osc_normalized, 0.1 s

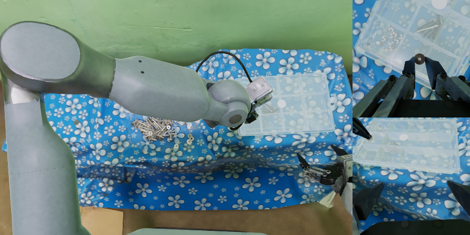R 294 -329 105, 78 22 -59, 26 -97 -3, 101. L 422 -155 99, 28 -33 -90, -86 -50 -8, 18. Camera 140 2 873, 31 9 -95, 2 -100 -9

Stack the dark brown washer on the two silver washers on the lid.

[0.000, 0.000, 0.000, 0.000, 0.000, 0.000, -1.00, 0.000, 0.000, 0.000, 0.000, 0.000, 0.000, 0.71]
